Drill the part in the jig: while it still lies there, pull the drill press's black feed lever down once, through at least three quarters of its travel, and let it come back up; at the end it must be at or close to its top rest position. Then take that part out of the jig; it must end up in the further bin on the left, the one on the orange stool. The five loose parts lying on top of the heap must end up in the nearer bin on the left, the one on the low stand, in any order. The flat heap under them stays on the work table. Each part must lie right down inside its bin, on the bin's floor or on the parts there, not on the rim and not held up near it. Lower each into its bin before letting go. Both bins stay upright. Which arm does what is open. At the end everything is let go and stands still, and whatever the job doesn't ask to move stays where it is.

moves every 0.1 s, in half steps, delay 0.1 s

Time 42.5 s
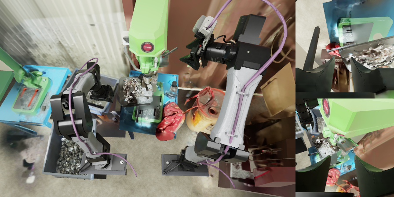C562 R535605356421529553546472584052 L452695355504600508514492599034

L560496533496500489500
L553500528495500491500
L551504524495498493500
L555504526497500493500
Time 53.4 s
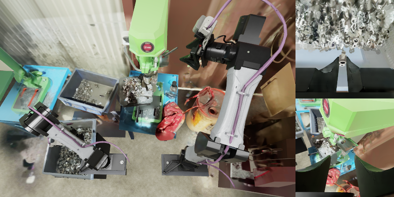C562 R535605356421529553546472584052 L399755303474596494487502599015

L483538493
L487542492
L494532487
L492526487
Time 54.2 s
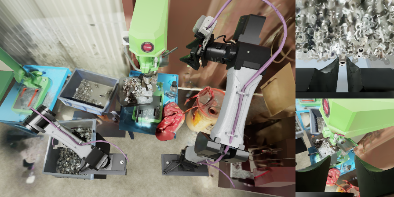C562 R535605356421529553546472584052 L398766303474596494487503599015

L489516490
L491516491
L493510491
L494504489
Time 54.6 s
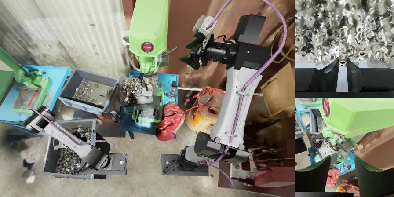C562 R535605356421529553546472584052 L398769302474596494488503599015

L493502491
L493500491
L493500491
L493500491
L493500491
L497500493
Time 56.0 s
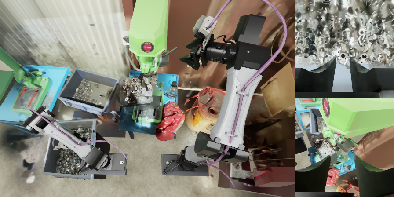C562 R535605356421529553546472584052 L397769301473596493487504599030

hold
hold
L501476504
L503450507
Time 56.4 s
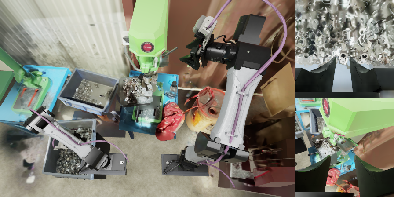C562 R535605356421529553546472584052 L397769301474596492487505599030

L498408514
L491376523507500509500
L497362534509502509500
L508360544507502505500
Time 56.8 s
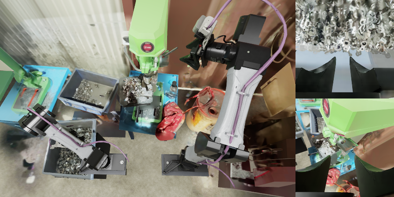C562 R535605356421529553546472584052 L399755300476597490488507599030

L527372563508502501500
L537384580510502499500
L540400603512502498500
L539406619517500496500
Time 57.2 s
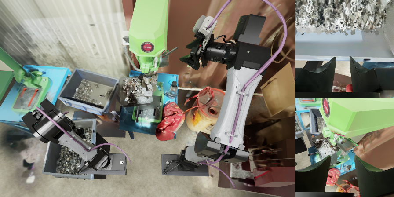C562 R535605356421529553546472584052 L406735307481598489495510599030

L546412626517500492505
L554412627518500490505
L558412628518500488500
L562410628520498487500
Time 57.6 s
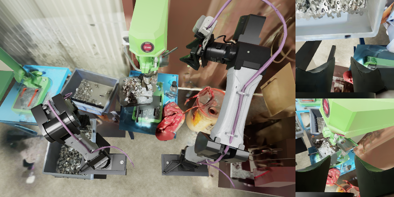C562 R535605356421529553546472584052 L415722323488599490502510599034

L566410629520498485500
L571410625518500484500
L574416620515500482500
L574424614511500479500
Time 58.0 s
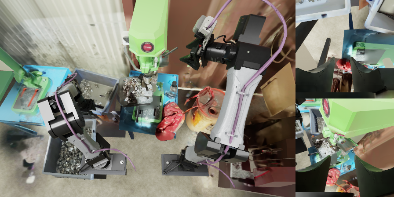C562 R535605356421529553546472584052 L425707341494600496507504600034

L569440597509500481505
L564446588509500483505
L563454578509500483500
L562460576509500483500
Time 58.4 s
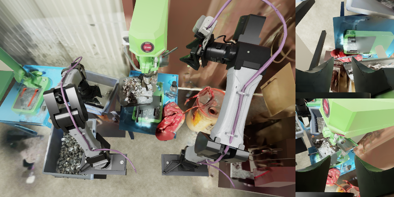C562 R535605356421529553546472584052 L433697355502600499511501599038

L566466572507502483500
L571470571504502484500
L574476571504502484500
L577482570504502484500
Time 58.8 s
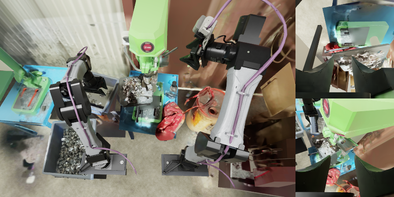C562 R535605356421529553546472584052 L442692366508600500514499599038

L577486568505502482500
L579490566503502482500
L579492566503502482500
L581492566502502484500
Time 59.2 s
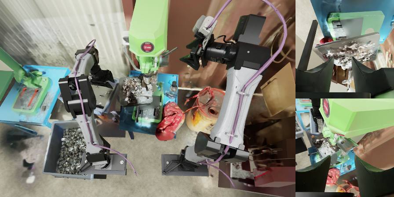C562 R535605356421529553546472584052 L451691376514599501518497598038

L582492564502502484500
L580492562502500484500
L562494543502500486500
L555494536502498486500
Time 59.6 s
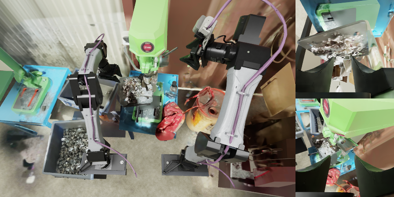C562 R535605356421529553546472584052 L460690385519598501520495598038

L552492534502500488500
L553492536502500488500
L551496528499500490500
L547498523499500490500
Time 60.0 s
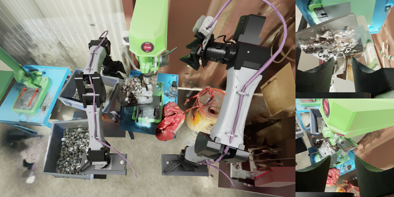C562 R535605356421529553546472584052 L466690391522597502521493597038

L541498522501500490500
L538496520501500490500
L536496515499500492500
L536496513499498492500
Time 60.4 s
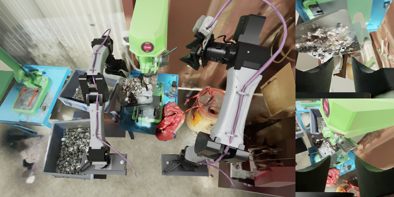C562 R535605356421529553546472584052 L469690394525597503522492597038

L538498516499498492500
L537498511499500492500
L533500511499500494500
L528500504499500494500
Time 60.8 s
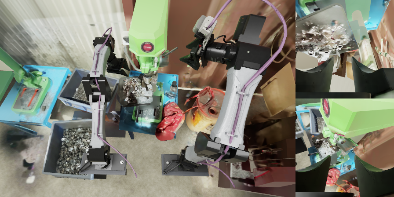C562 R535605356421529553546472584052 L471690396526597502522492597038

L523500505501498494500
L524498501499498494500
L523498497497498493500
L523494497
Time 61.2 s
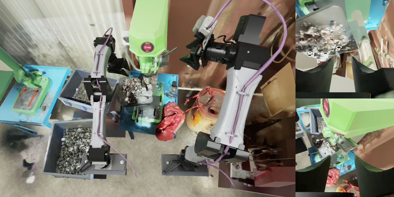C562 R535605356421529553546472584052 L472690397526596502522492597038

L520494501
L514498498
L506498501
hold
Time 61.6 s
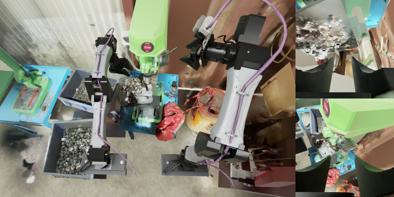C562 R535605356421529553546472584052 L475690397528596502522492597038

hold
hold
L511514496498502502500
L522530489494506501500
L527544484490506503500
